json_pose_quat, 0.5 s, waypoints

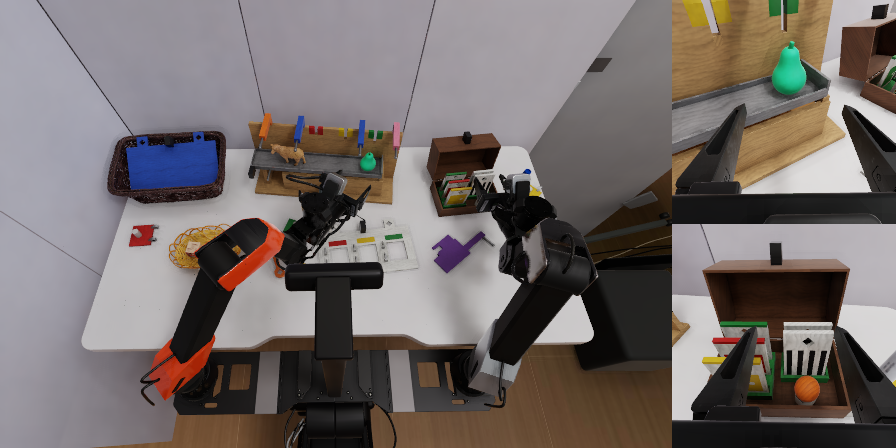R 435 -397 123, 98 12 -14, 12 -99 -2, 63. L 434 -53 122, 83 -54 -9, -55 -84 0, 81. Camera -113 -1 855, 50 -1 -87, -1 -100 0
{"right": {"position": [0.435, -0.397, 0.123], "rotation": [0.047, -0.752, -0.037, -0.656], "gripper": 0.063}, "left": {"position": [0.434, -0.053, 0.122], "rotation": [0.192, 0.707, -0.210, 0.648], "gripper": 0.081}}

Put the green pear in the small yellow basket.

{"right": {"position": [0.435, -0.398, 0.123], "rotation": [0.043, -0.752, -0.038, -0.656], "gripper": 0.062}, "left": {"position": [0.449, -0.060, 0.121], "rotation": [0.191, 0.705, -0.208, 0.650]}}
